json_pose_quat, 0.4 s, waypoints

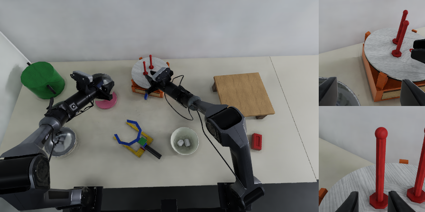R 522 37 136, 72 67 -20, 68 -73 -2, 26. L 432 217 221, 79 -48 -37, -49 -87 8, 56. Camera -1 -2 857, 44 0 -90, -2 -100 -1
{"right": {"position": [0.522, 0.037, 0.136], "rotation": [0.239, -0.722, -0.277, -0.587], "gripper": 0.026}, "left": {"position": [0.432, 0.217, 0.221], "rotation": [0.172, 0.807, -0.189, 0.532], "gripper": 0.056}}

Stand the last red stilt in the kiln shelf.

{"right": {"position": [0.511, 0.017, 0.174], "rotation": [0.236, -0.714, -0.275, -0.600]}, "left": {"position": [0.419, 0.307, 0.203], "rotation": [0.094, 0.860, 0.093, 0.492], "gripper": 0.049}}
